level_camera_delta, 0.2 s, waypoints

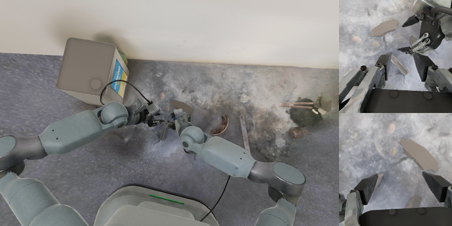R 31 1166 137, -18 91 38, 93 4 36, 83. L -45 1059 125, 54 84 7, 51 -26 -82, 39. Camera 1268, 0 99 14, 100 0 0

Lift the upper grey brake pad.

R530500510503481500501 L520500500500499499499
